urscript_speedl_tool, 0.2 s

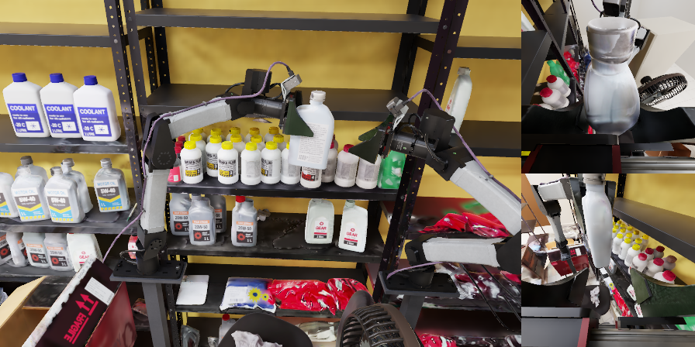R 287 397 946, -87 -6 49, 49 -6 87, 86. L 156 368 980, 95 10 -29, -29 -1 -96, 62. Camera 986, 1 47 88, 100 -2 0

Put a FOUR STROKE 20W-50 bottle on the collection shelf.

speedl(in_tool([-0.002, -0.008, 0.032, 0.15, -0.01, 0.00]), a=5) # right
rq_move(0) # right
speedl(in_tool([0.000, 0.000, 0.000, 0.00, 0.00, 0.00]), a=5) # left
rq_move(186) # left
